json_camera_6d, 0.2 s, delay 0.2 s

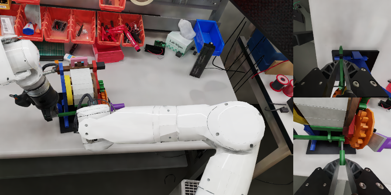R -173 102 877, -19 9 98, 96 -18 20, 14. L -311 57 875, 6 54 84, -28 -80 53, 7. Camera 858, 18 -58 -79
{"right": {"position": [-0.173, 0.102, 0.877], "rotation": [-0.189, -0.981, 0.050, 0.964, -0.176, 0.199], "gripper": 0.014}, "left": {"position": [-0.311, 0.057, 0.875], "rotation": [-0.958, 0.268, -0.104, -0.281, -0.797, 0.534], "gripper": 0.007}}

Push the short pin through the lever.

{"right": {"position": [-0.173, 0.099, 0.878], "rotation": [-0.185, -0.981, 0.050, 0.965, -0.172, 0.199], "gripper": 0.000}, "left": {"position": [-0.311, 0.057, 0.875], "rotation": [-0.958, 0.268, -0.103, -0.280, -0.797, 0.535], "gripper": 0.000}}
